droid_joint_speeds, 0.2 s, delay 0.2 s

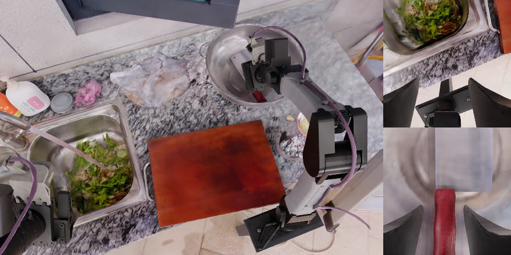R joints -12 106 74 -21 -6 -11, 443 -399 79, 61 -3 -79, -1 -100 4, 53. L joints -24 60 82 -76 0 1, 188 227 272, 53 -23 -82, -41 -91 -1, 64. Camera 46 -25 859, 37 -13 -92, -34 -94 0

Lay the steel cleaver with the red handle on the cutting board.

[-0.01, 0.09, -0.04, 0.13, -0.01, -0.01, 0.40, 0.00, 0.00, 0.00, 0.00, 0.00, 0.00, 0.26]
